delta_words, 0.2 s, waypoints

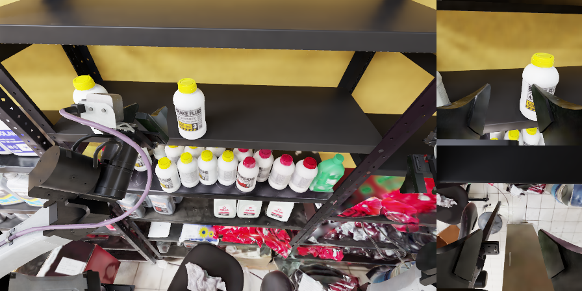R 587 508 295, 1 89 46, 100 1 -4, 87. L -154 264 353, 16 -37 91, 98 -3 -19, 65. Camera 703, 0 74 68, 100 0 0

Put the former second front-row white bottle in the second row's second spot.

R right 0 tipaway 0 L right 42 up 17 away 4 tipnear 2 cw 8 tipleft 3 open 1
